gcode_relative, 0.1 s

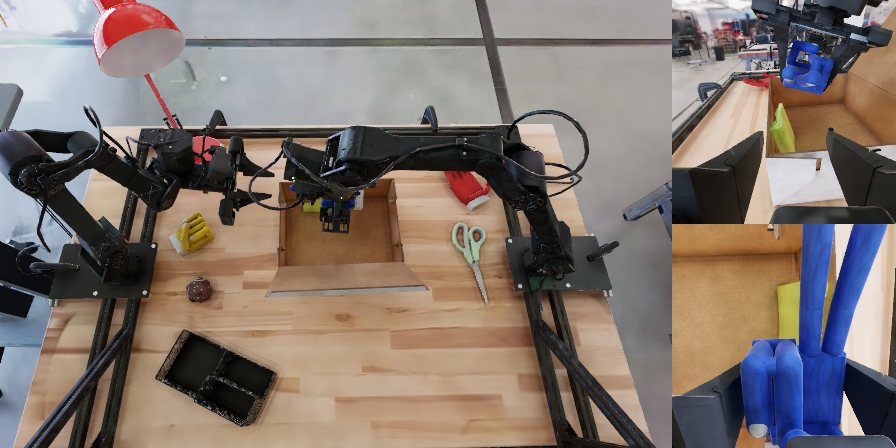R 126 -3 121, 28 13 -95, 96 -9 27, 60. L 157 138 118, -5 -99 -16, -100 6 -6, 45. Camera -253 8 834, 40 -2 -92, -2 -100 1

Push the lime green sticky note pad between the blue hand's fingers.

T1 G91 G1 X1.5 Y-4.8 Z-0.9 A0.0 B1.2 C-0.1 S19.9
T2 G91 G1 X0.0 Y0.0 Z0.0 A0.0 B0.0 C0.0 S44.2
